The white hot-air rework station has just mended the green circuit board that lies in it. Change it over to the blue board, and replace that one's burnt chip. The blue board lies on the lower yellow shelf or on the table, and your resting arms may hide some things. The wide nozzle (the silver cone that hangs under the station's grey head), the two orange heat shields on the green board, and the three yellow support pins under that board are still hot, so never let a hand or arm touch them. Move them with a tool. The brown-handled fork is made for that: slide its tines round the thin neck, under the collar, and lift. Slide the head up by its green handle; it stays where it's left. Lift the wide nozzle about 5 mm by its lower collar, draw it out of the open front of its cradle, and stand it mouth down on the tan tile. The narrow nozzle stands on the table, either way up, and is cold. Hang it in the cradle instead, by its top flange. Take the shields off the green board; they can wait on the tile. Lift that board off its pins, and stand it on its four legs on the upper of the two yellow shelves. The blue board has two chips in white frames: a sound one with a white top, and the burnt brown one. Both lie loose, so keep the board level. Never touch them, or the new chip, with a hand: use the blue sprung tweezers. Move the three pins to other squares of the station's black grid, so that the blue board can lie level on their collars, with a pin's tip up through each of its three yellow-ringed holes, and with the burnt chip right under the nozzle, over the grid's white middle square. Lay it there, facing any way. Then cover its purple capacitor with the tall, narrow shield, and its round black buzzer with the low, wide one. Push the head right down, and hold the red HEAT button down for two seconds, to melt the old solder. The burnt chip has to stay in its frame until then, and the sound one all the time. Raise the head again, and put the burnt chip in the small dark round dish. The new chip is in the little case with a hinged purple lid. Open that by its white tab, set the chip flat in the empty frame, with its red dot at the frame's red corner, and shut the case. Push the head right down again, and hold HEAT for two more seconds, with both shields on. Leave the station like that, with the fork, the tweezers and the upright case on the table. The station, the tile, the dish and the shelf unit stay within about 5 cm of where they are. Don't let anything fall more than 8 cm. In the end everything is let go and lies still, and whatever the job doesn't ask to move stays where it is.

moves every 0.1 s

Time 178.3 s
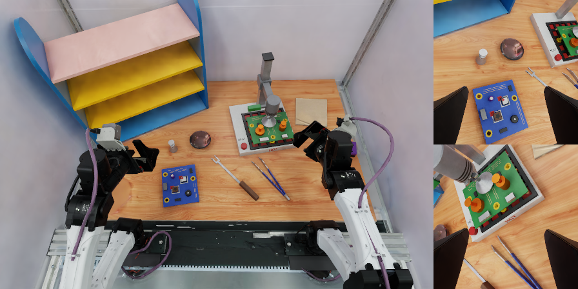C558 R571692371501543590582551475090 L440672352526531592593468484090

R489506495501493494495 L514498513505507501500
R478513490501485488495 L528497527510513502500
R460523484502475481485 L551500541515525502490
R447526481503467476488 L568500550519533503490
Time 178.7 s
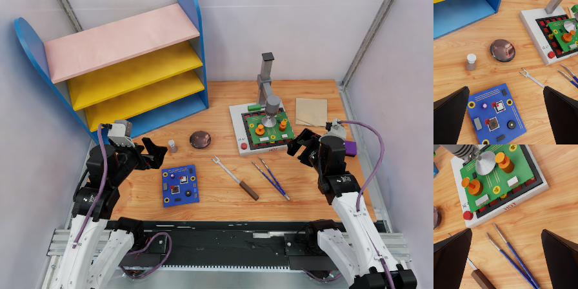C558 R563699367490546588589544487079 L448676358538529588591469471084

R438533480503462474481 L575501553522537503485
R436537481502461473489 L578498552524539503492
R436537482503461473481 L578490551526540502487
R435535482504461475488 L577482551528540501492
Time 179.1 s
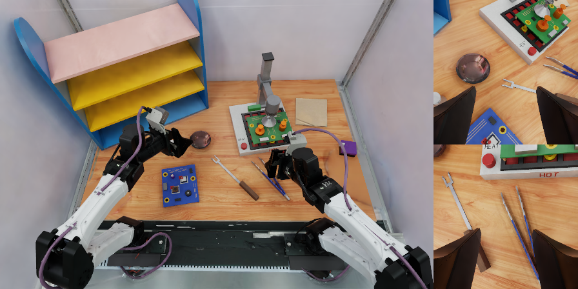C558 R541712357464554576593522528058 L470688374565528570576474440069

R436525486506464479483 L577483550527540500487
R437511490509466484491 L576483549527540499492
R446504497510474489487 L575485547526540498487
R452499503511479494493 L573495545522539499492
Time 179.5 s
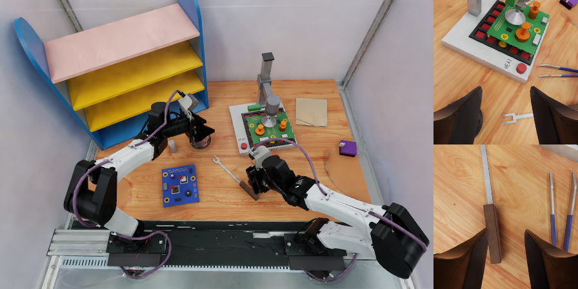C558 R525725349452566558580506559041 L491694391586523545550482415054

R466508505509487498495 L565500541518535500489
R478519503506491499500 L559502536515531500494
R487515504505495501500 L549498527511524500492
R493512502504497500500 L543498521507518500500
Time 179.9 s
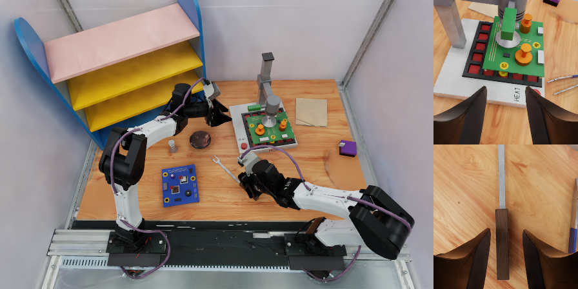C558 R521733348450568554575502566039 L508697406595520524526492404044

R493500503504498502500 L539499515506512500500
R491492505505498503500 L539499513505508500500
R492493504504498502500 L530499506504505500500
R494495503504498502500 L521496502504504500500
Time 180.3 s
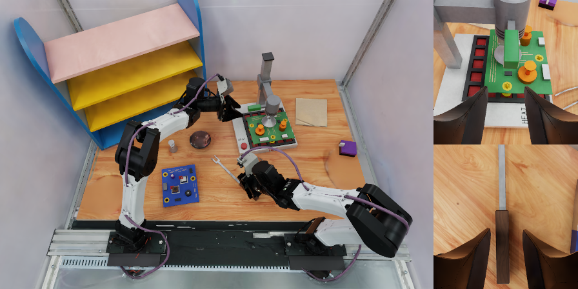C558 R520734349450567555575502566039 L519699410597519517518495402042

R494495502503498501500 L510495500503502500500
R494495502503498501500 L504493503503500500500
R495496501503499501500 L502493504503500500500
R497497502 L502494504
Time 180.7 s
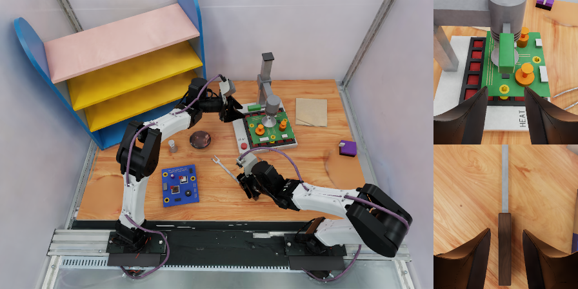C558 R519733349448565555574501568039 L520699409597519515517495402042

R498498502 L502494504
R501500502 L502494504
R502501501 L502495504
R502501500 L501498503
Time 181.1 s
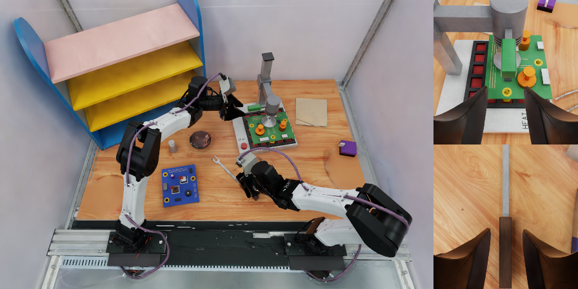C558 R518732349448564557574501567039 L521697410597518516517498401042

R502502500
R502501499 L500503500
R501501499
hold
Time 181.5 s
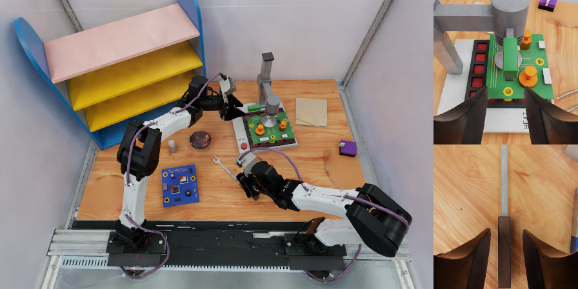C558 R519732349448564557574501567039 L521697410597519516517498401042

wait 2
R498504501500499501500 L506497500501500499500
R495507502501499503500 L511495501502499498500
R495513501 L517495501
R495515501 L520493502502499497500
R496513500501499502500 L520494503501500498500
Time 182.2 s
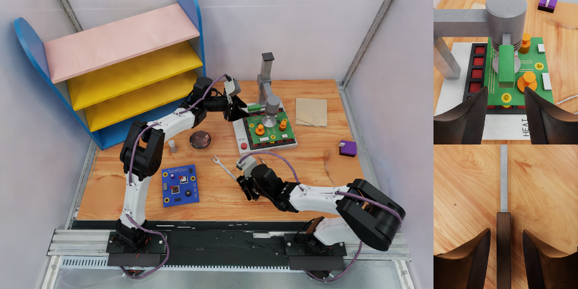C558 R519738349449565556574500567039 L525698409597519516516499401042

R497512500500499501500 L518496504
R496505501501499502461 L515497504
R495500501501499502461 L512498502
R497500500500499501475 L508498501
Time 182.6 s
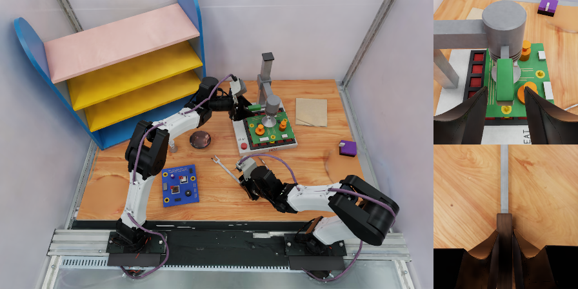C558 R519740349448564557574500567016 L530698410597518515516500401042

R498501499499499501485 L504496502
R498501499499499501485 L502496502499500499460
R498500499500499501485 L501496502499500499460
R498500499 L501497501499500499471
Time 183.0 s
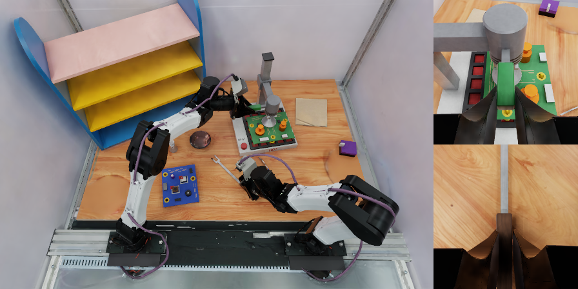C558 R519740349448564557574500567016 L531698410597518516516500401018

R498500499 L500497501499500499483
R498501499 L500497501499500499483
L500497501499500499483
R501486498499500499490 L500497501
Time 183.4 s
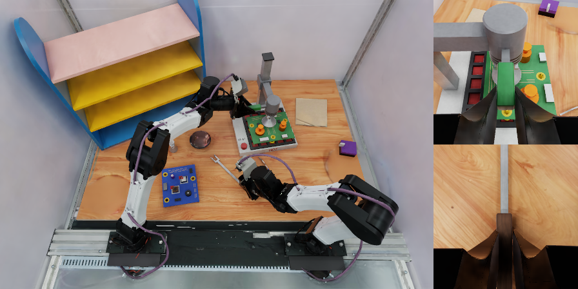C558 R519740349448564557574500567016 L531698410597518516516500401018

R502471498 L501497501
R511460496497504498490 L499480497
R515449498498508498490 L498462494498499499490
R532444497498516498490 L497448494
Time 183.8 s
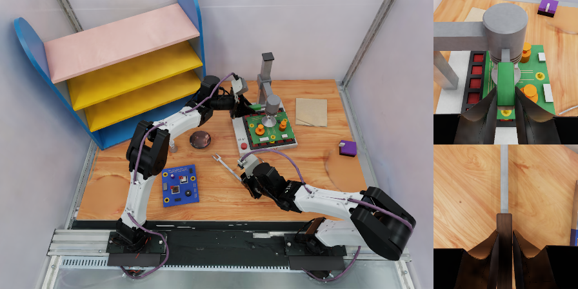C558 R521730348449565557575500567016 L531697410597519515516498401018

R552447495496523496490 L496435493
R566445491496528496490 L496425493
R573441489496530496490 L495416493503499496490
R573438488497531497490 L497426495503499496490
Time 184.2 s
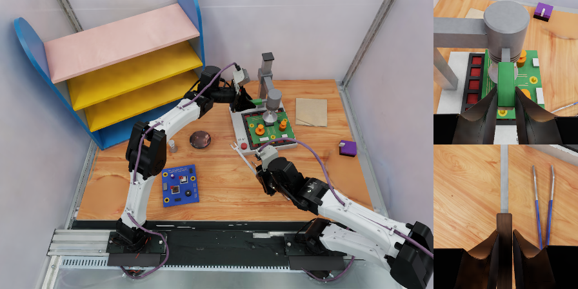C558 R534713346460564566586501551016 L531688410596523514516494401019

R572436486498530498490 L498439497503499497490
R567440486499528499490 L498444498503499496490
R563444486499526499490 L498445498504499496490
R553452489500522499490 L499448499505499495490
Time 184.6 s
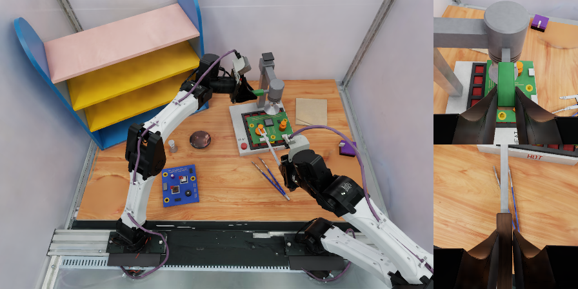C558 R550694344475562575595503530016 L531676410596522515516494402019

R545457491501519500490 L500453499506500495490
R533467494501515501490 L500466500506500496490
R525473496502512501490 L500471500507500496490
R513488498500507500490 L500471500508500495490
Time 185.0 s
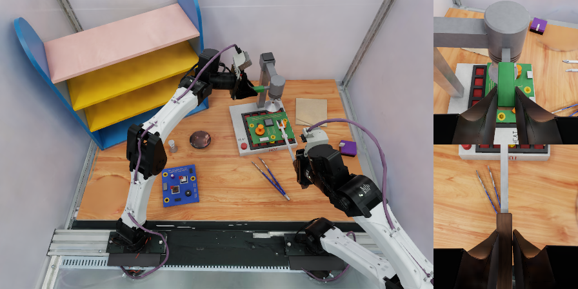C558 R557686343483562577598503519016 L531673410596523514516493402019

R505501500498503498490 L500471500508500495490
R504502501498503498490 L499473499509500494490
R504501501498503498490 L498474496510500492490
R506499500499503499490 L498481496509500493490
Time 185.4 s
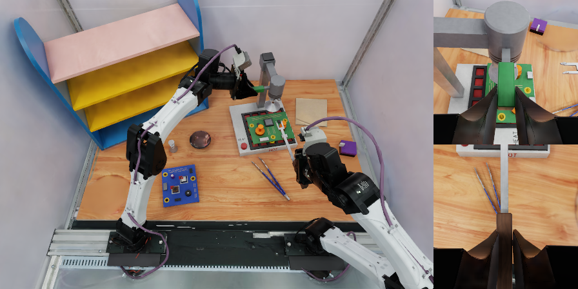C558 R557687343484564575598501519016 L531673410597521515516494402019

R506497499500503500490 L498487495508500494490
R507496499501503500490 L499491498506500497490
R505496498501503500490 L499495502505500498490
R505496498 L499495501504500499490
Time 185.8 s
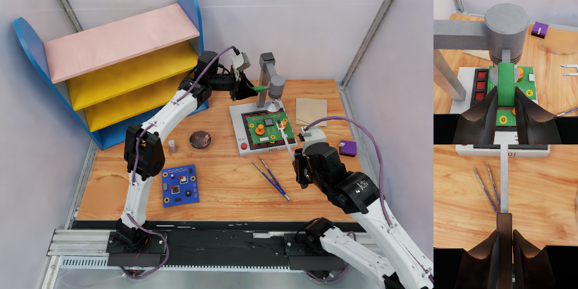C558 R557687343485564575598501519016 L531673410597519515517495402019

R505496499 L499495501504500499490
R505495500501503501490 L500495501504500499490
R503495500 L500495501504500499490
R502495501 L500495501504500499490
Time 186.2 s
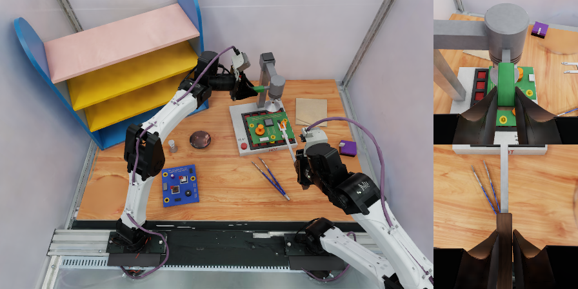C558 R558688343486565575598501518016 L531673410597519515517495402019

R501495501 L500495501504500499490
R500495501 L500495501504500499490
R499496501 L500495501504500499490
R499497501 L500495501504500499490
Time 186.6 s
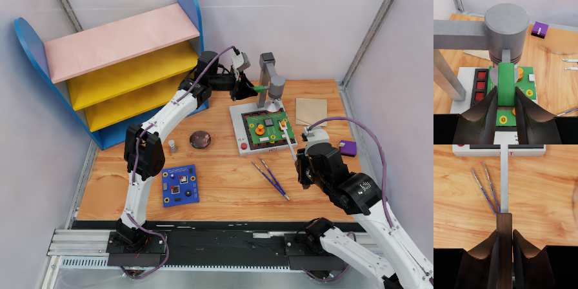C558 R559687343486564576599502517016 L531673410597519515517495402019

L500495501504500499490
L500495501504500499490
L500495500503500499490
L500495500
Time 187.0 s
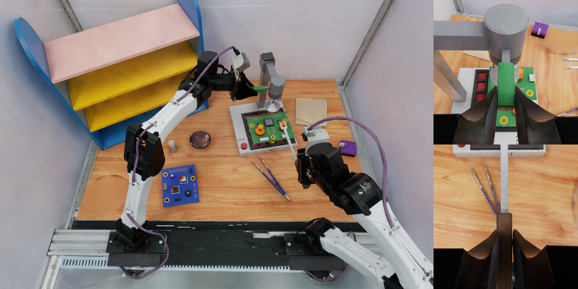C558 R559686343486564576599502516016 L531673410597519515516496401019

L500495500
R500497509507492501490 L500495500502500499525
R500493517514485502490 L500495500502500499525
R502500529513486501490 L500495500502500499523
R497513536508486499490 L498503497
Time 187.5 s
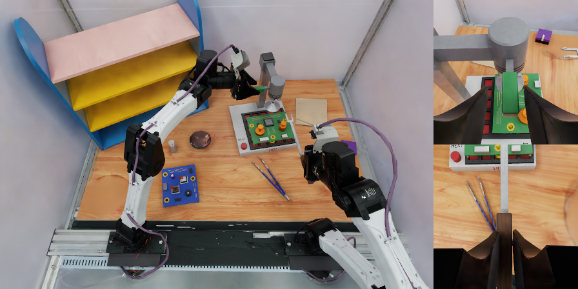C558 R564684347486556582599502516016 L531670412598514516516502401042

R489514538502488498490 L482502493497500501500
R485517539498491498490 L466496490498500500500
R485515529497493499490 L457494489492498498500
R489512519498494500490 L453486494488494494500
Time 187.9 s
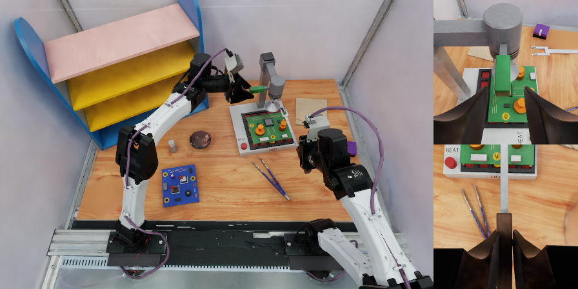C558 R562689357484560578598500519016 L524669409597515518518500402042

R491507510500495500490 L461488500476488489500
R493502505502495501490 L472499500463484486500
R493502503502495501490 L481507500453482483500
R494503502502495500490 L482512502449480482500
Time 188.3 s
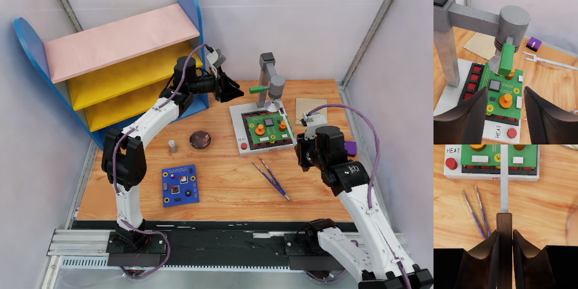C558 R562690359483560578598501520016 L516668407596509528529471409042

R494504501501495500490 L479512504447478482494
R494504501501495500490 L477508505448477482494
R495505501501496500490 L477505505449476481494
R496506500 L477506504449476481500
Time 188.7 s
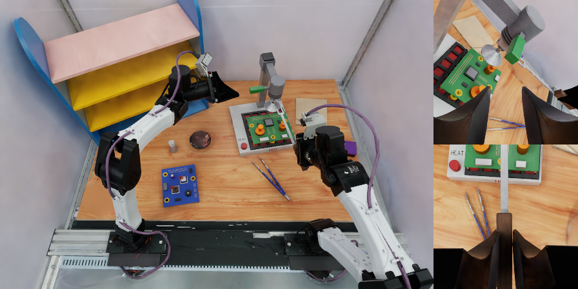C558 R561689359481559578597501523016 L512670407591511540537435434037

R498505499 L477511503448476482500
R499502499 L476515504447475483500
L476518503449476484500
L477520502450477485500
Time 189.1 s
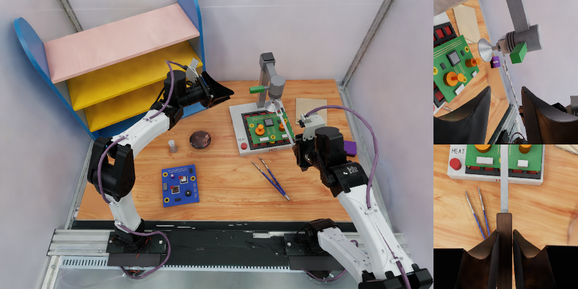C558 R560691359480559578597500524016 L506671406582517554533408480036

L479520502457481488495
L482518502463484490495
L485517502473489494500
L488516501480492497500
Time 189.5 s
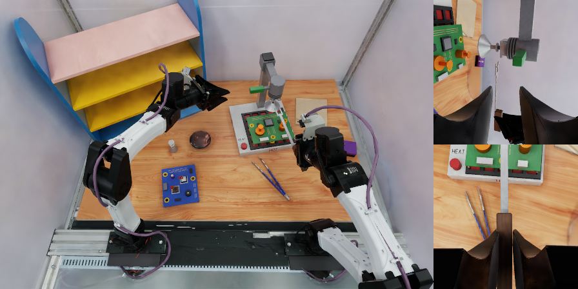C558 R560691359480559578597500524016 L503671406578524558524403509031

L494517503486495500500
L500518505489498501500
L500517505491498501500
L500516505492499501500
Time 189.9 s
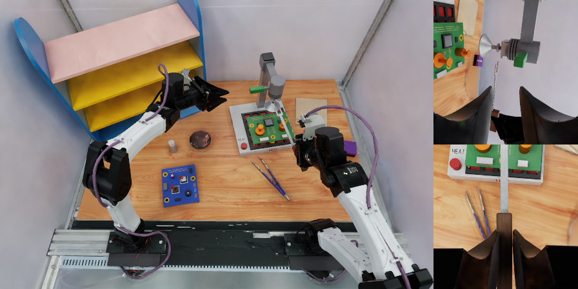C558 R560691359480559578597500524016 L503672406577526559523404513031

L500515505492499501500
L500515505493499502500
L500515505492499502500
L500515505492499502500
L500514505493499501500
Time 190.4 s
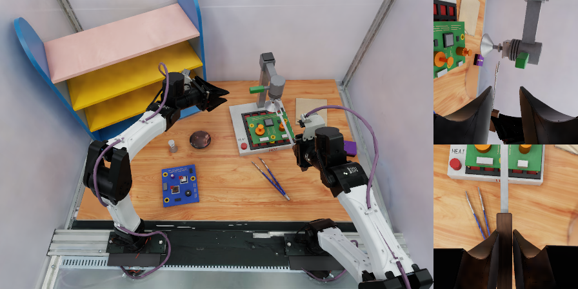C558 R560691359480559578597500524016 L503673406576528558523404516031

L500513504495499501500
L499509502497499501500
L499503502
L499498501
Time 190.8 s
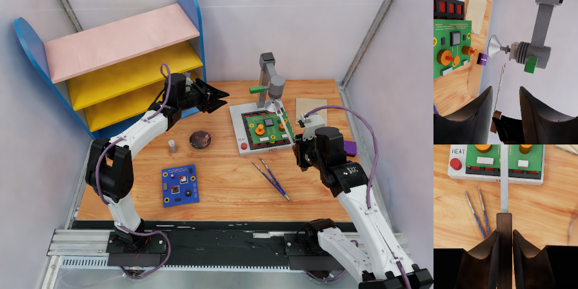C558 R560691359480559578597500524016 L503676407576532557524405521031

L499497501
L499497501
L499497501
L499497501
L499497501
L499497501
L499498501
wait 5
R500501503
R500502507
R500503508499501500490
R500502509499501500490
R501499508
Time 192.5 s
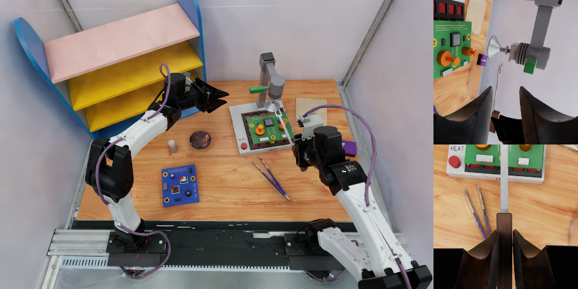C558 R560692360481561577597500524016 L503676407575532557524405520031

R501497507
R501494506
R501492505504501501490
R501492505504501501490
R501492505504501501490
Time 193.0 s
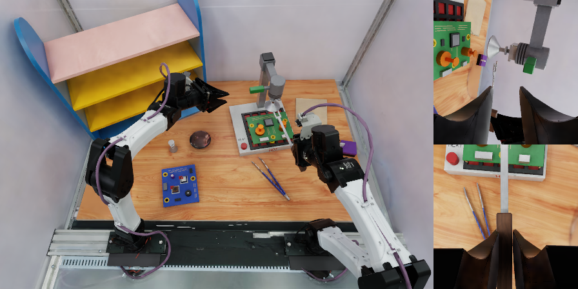C558 R560694360481563575597500524016 L503676407576531558524405520031

R501492505504501501490
R501493504503501500490
R501495503
R501496501
